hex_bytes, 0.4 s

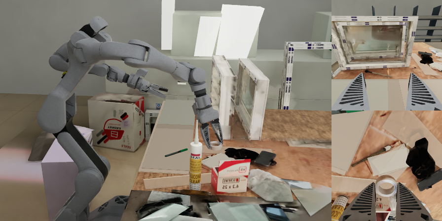R 233 719 1511, 29 93 -23, 89 -17 42, 59. L -2 633 2035, 93 35 -9, -10 1 -99, 119. Camera 840, 0 34 94, 100 0 0

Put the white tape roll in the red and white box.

52F77D8CF83B79D9FC99F80080080080080080001C
